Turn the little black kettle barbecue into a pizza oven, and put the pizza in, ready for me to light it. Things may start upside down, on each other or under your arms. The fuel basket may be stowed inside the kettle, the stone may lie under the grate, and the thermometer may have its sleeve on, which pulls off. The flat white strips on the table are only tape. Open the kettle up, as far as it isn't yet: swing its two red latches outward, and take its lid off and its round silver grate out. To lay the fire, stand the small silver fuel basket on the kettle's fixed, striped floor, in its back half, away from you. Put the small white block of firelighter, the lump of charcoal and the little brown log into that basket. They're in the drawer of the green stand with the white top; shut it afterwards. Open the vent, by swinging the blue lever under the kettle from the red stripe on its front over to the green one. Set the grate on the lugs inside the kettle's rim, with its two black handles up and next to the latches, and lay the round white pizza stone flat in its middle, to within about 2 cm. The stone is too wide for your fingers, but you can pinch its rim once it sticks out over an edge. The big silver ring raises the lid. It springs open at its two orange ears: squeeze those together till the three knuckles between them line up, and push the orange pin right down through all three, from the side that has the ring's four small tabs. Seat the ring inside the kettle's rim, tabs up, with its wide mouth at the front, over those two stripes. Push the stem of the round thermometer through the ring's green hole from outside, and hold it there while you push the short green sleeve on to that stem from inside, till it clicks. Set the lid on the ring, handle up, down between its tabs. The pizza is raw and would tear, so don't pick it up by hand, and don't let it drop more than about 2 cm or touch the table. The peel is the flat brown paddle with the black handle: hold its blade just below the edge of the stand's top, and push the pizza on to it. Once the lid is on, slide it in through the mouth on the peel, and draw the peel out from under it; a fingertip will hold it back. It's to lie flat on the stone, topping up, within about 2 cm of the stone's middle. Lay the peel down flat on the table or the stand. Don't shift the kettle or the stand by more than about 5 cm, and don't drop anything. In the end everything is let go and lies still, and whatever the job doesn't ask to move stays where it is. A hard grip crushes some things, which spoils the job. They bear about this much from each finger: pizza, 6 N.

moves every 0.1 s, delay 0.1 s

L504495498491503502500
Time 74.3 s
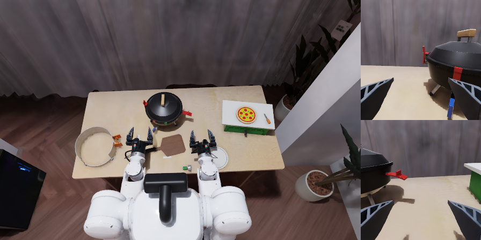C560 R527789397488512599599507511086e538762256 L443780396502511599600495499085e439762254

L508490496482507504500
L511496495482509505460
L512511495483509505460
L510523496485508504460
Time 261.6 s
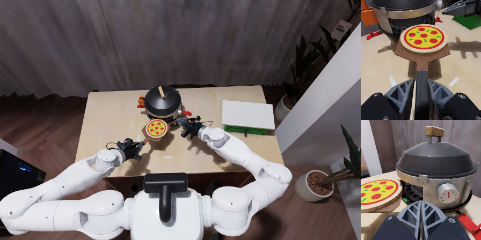C560 R494767402422527556559502581000e594725308 L447769365543565562582499443017e368695273

R501503499
R500502499
R500502499
R500502499
R500502499
R500502499
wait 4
L503501506501498500490
L507501511501495500490
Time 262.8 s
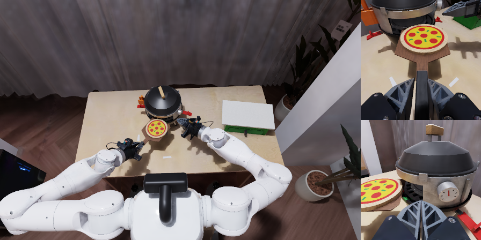C560 R494767402422527556559503581000e594725308 L447769366542565563583500445017e368696275

L512502513500495500490
L513501514500495500490
L515500517501494499490
L517499519501493499490
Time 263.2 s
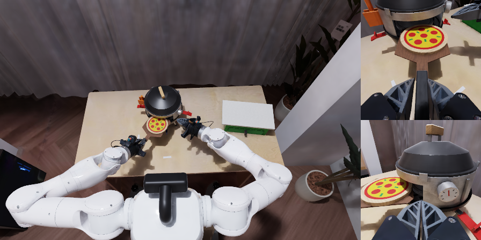C560 R494767402422527556559503581000e594725308 L450770373536565567588500453017e370704282

L518499520500493500490
L518499520500493500490
L518499520500493499490
L518499520500493499490
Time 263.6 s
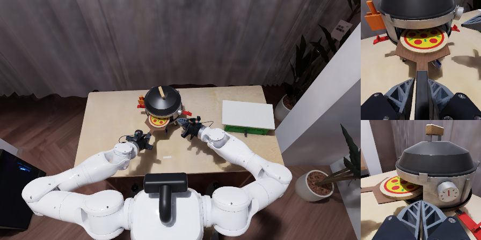C560 R494767402422527556559503581000e594725308 L457770382527565571594500465017e375714293

L516499519501493500490
L515499516501494500490
L512500512500496500490
L510500511500497500490
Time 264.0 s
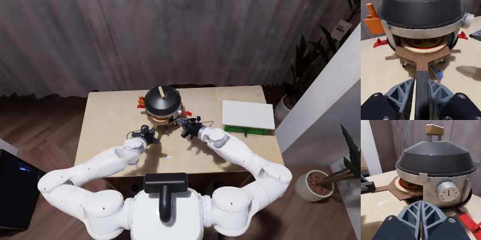C560 R494767402422527556559503581000e594725308 L461770388521565573596500472017e380721300

L507500509500497500490
L507500507
L506500507500499499490
L504500505e506508502
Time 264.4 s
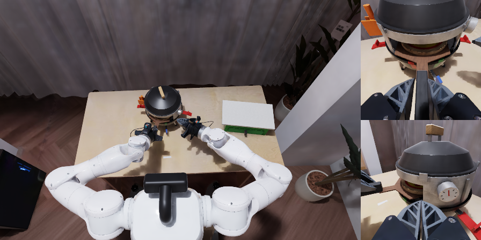C560 R494767402422527556559503581000e594725308 L463771391519565574597500475017e383724303

L503502504e505508501
L502505504
L502505504
L502502501
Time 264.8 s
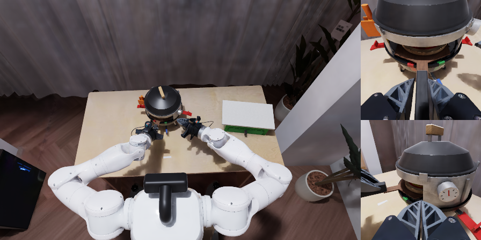C560 R494767402422527556559503581000e594725308 L464771393519565574597499476017e384725304

L502502499
L502502499
L502501499
L502501499
L502501499
L502501499
L502501499
L502501499
L501501499
L501501499
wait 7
R486503503495503503500
R471506506490505506500
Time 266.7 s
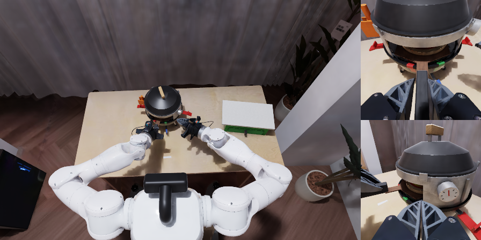C560 R492768402423528557561505579000e592727309 L464771393519565574597499475017e385726304

R471504504491504506500
R474504505492504505500
R475506506492505505500
R476504504494503504500
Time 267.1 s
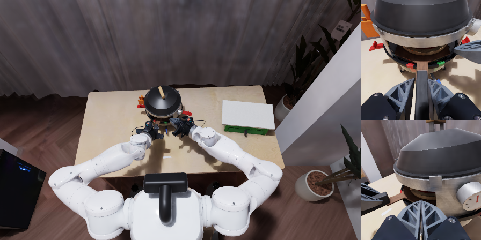C560 R480770404424529558564521574000e586732313 L464771393519565574597499475017e385726304

R483503505497502502500
R486502506
R491500504
R493500504
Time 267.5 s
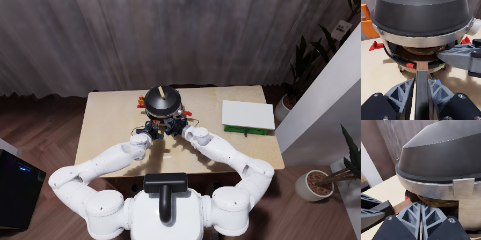C560 R474771405424529558565524572000e580735316 L464772393519565574597499475017e385726304

R492501504
R491501503
R495500503
R496500503
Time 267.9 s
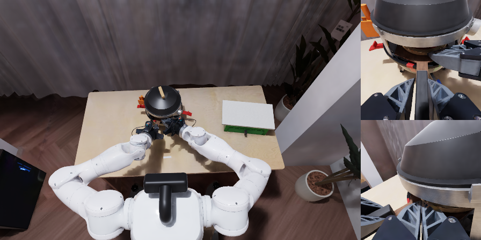C560 R471772405424529558565524572000e578736317 L464772393519565574597499475017e385726304

R495500503
R493500503
R493500504
R495500503
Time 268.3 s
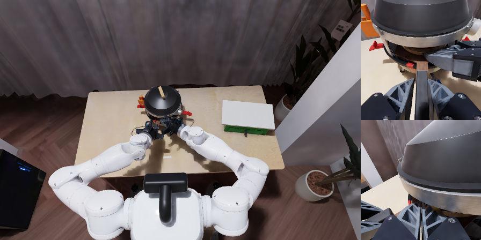C560 R468772406424529558565524572000e577736318 L464772393519565574597499475017e385726304

R498500502
hold
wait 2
L499500495
L498500491
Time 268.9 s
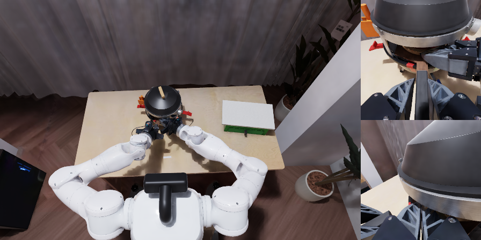C560 R468772407424529559565524572000e576737319 L465772392520565574597499475017e384725303

L495500489
L493500488
L491499483
L490499479
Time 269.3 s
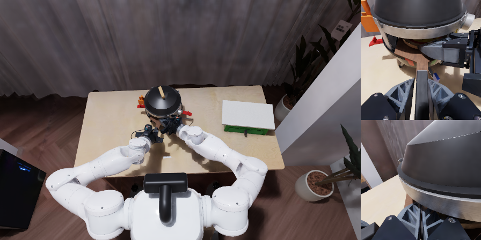C560 R468772407425529559565524572000e576736319 L463772384520565573597499474017e381724299

L490498477
L490498477
L490497478
L489497478
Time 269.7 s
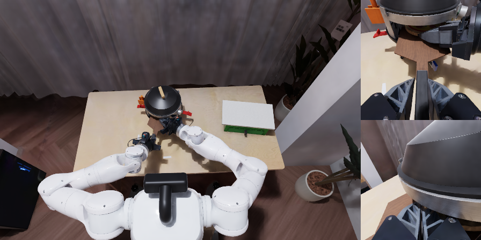C560 R468772407425529559565524572000e576736319 L461772375520566573597499474017e377720293

L485496481502502501490
L482496483502504501490
L479497488501506501490
L480497492501507500490
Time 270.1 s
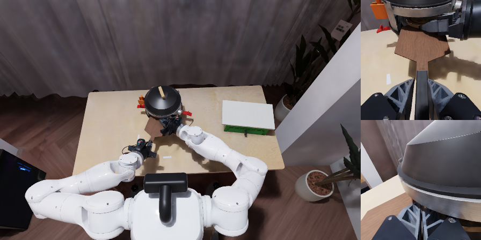C560 R468772407425529559565524572000e576736319 L456772367525566571595498468017e372712286

L481496497502505501490
L487496500502502501490
L491496500502502501490
L491496500502503500490
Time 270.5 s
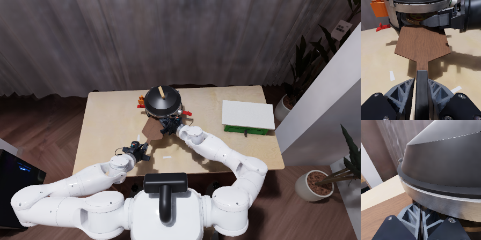C560 R468772407425529559565524572000e576736319 L451772364530565570592499462017e369704279

L490497500501503500490
L489497501501502501490
L490497501502502501490
L490496501502503501490
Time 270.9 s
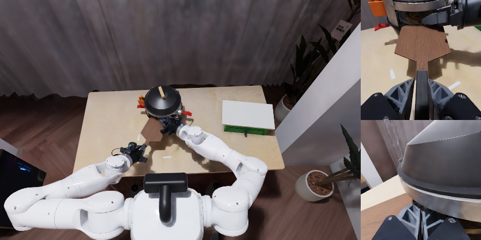C560 R468772407425529559565524572000e576736319 L449772363534565568590498457017e368699276

L491498501
L493497503
L497497504
L498497504
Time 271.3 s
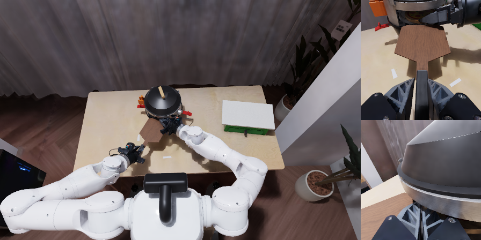C560 R468772407425529559565524572000e576736319 L447772362534566567590498456017e368697274

L499497504
L499497504
L498497504
L497497504
L497497504
L498497504
L498497504
L498497504
L498497504
L498497504
L498497503
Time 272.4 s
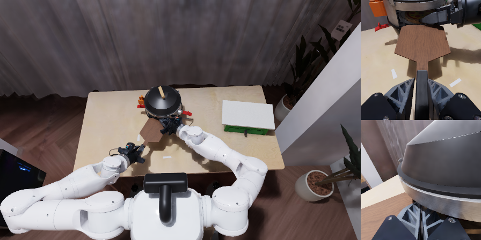C560 R468772407425529559565524572000e576736319 L447772363534565568590499456017e368697274

L499497502
L499498502
L499498501
L499499501
R513498496 L486499501500496500490
R526496493 L473499500499492500490
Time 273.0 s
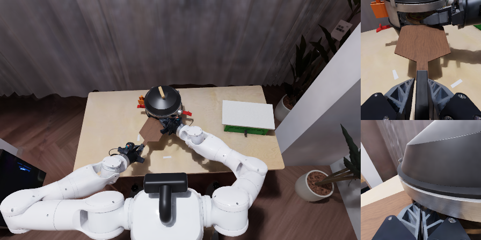C560 R471772406425529559565523572000e578736317 L444771363532565569591499459017e368694273

R526496489501507498500 L459506499498490501490
R518497485502514497500 L452512498498490501490
R502498479503518496500 L442520498498489501490
R496500480504522495500 L436525498498489501490
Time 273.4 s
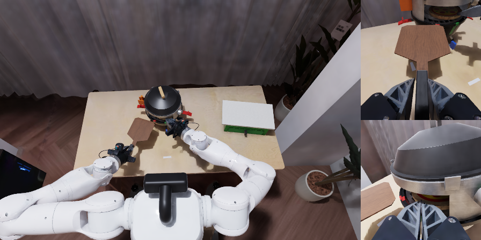C560 R479770403443531576582515555000e580739312 L424776363522566572596498473017e368691270

R489499477504522496536 L449540502498484501490
R490501477504522496536 L466552506498479501490
R491502479504522495527 L507546505498483499490
R491503480503522495508 L530534506499488500490
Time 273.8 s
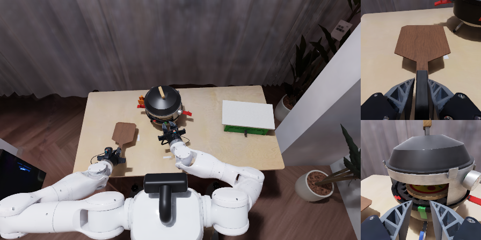C560 R478769396475527593597505524035e568748310 L415793365501568573600500498017e369698274

R492504483502519496500 L533519505500494499490
R493504486502515497500 L521512503499496499490
R496504491501510498500 L507505502
R497504494500506498500e481511488 L504502501
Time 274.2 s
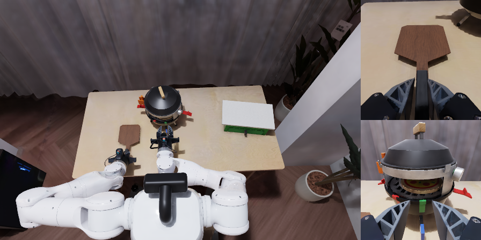C560 R476770391494524597600501506035e556754309 L423798366499568573600499503017e370709280

R499502497e490508489
R500504497
R500502499
hold
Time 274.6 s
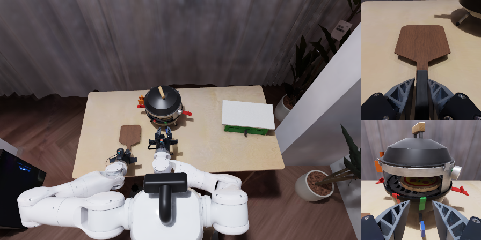C560 R476770391497524597600499504035e552755307 L423798366498568573600499503017e371710280

hold
R501504513 L498511501
R502506527500499500500 L497523500501500500490
R503505533 L499519498501501500516
R503504531500499500500 L501508497500501500516
R501503523 L501492490500500500513
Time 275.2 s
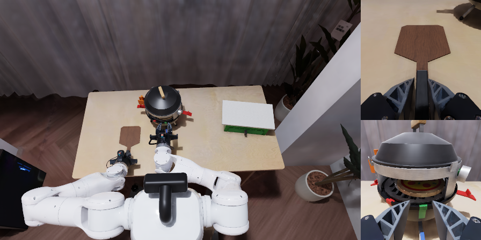C560 R476773403495525597600499506035e551754310 L422803366498567574600499503031e371711280

R502501517e495500503 L501484480
R499500512e494501501 L500481475
R500501510 L500481475
R498501511 L500489484
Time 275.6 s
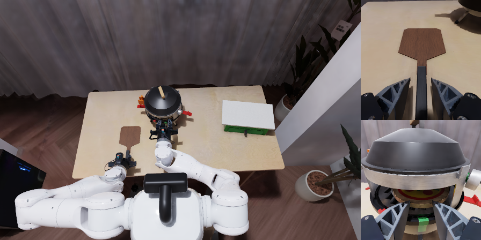C560 R476773407495525597600499506035e549753312 L422796359498567574600499503031e370707277

R498499513 L501497493
R497499514 L500501497
R497499514 L500501498
R498499509 L500501498
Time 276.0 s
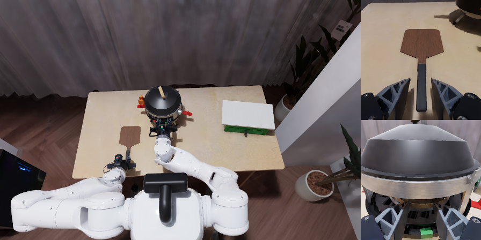C560 R474773412495525597600499506035e547753313 L422795357498567574600499503031e369704276

R500499504
R500499486
R501498471
R499500465
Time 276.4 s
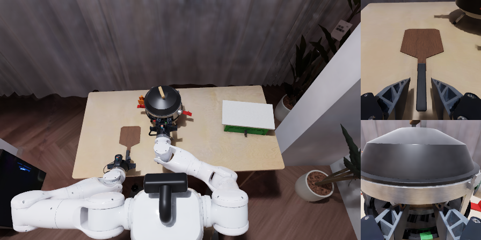C560 R475772408495524597600499505035e548753313 L422795357498567574600499503031e369704276

R498501477
R499499482
R500498483
R499498483
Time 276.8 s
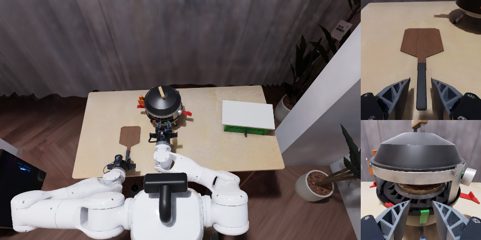C560 R475772399495525597600500505035e551755309 L422795357498568574600499503031e369704276

R499498485
R500499488
R499500490e499506488
R500499491e498506487
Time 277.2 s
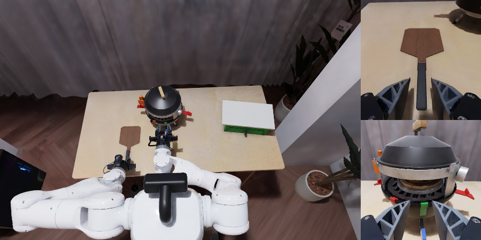C560 R476771395495524597600499505035e552756306 L422795357498568574600499503031e369704276

R500500491
R500499492
R500499493
R499500495
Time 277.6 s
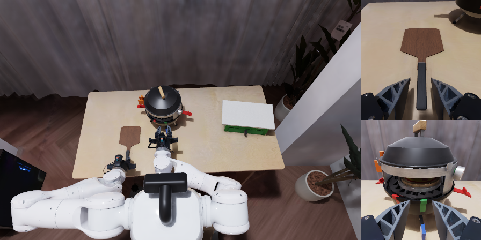C560 R476770392495525597600500505035e552757303 L422795357498568574600499503031e369704276

R500501498
R500501499
hold
hold
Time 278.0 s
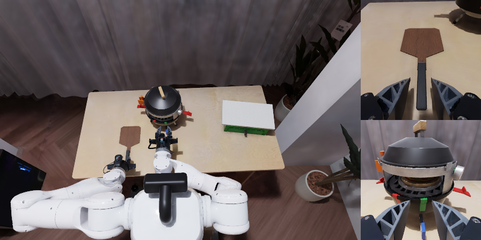C560 R476770392495525597600500505035e552757303 L422795357498568574600499503031e369704276

hold
hold
hold
hold
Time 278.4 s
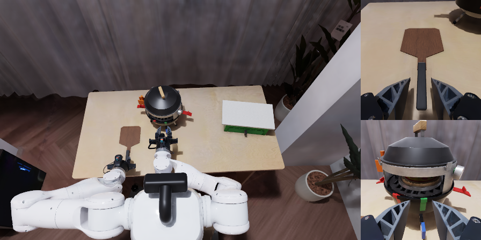C560 R476770392495525597600500505035e552757303 L422795357498568574600499503031e369704276

hold
hold
hold
hold
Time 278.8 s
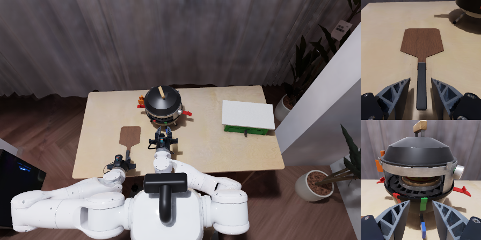C560 R476770392495525597600500506035e552757303 L422795357498568574600499503031e369704276

hold
hold
hold
hold
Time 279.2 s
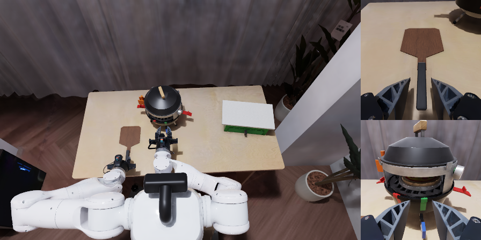C560 R476770392495525597600500506035e552757303 L422795357498568574600499503031e369704276

done
